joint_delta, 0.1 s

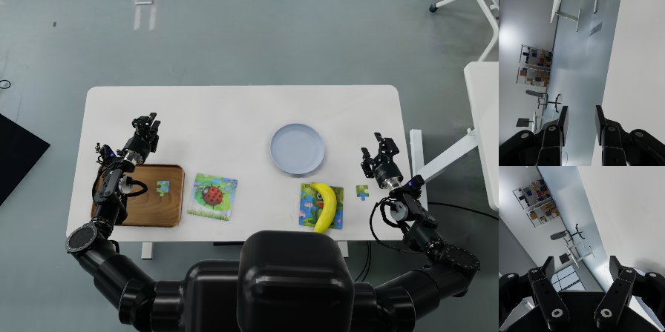R joints 29 -44 22 65 11 14 23, 512 -352 144, 93 23 -29, -35 34 -87, 73. L joints -35 36 -34 -49 3 -17 -9, 557 356 165, 92 -23 -31, -35 -18 -92, 33. Camera 20 29 1296, 32 1 -95, 3 -100 0

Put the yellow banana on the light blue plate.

R450468515637569409531499 L504549502373475592589487
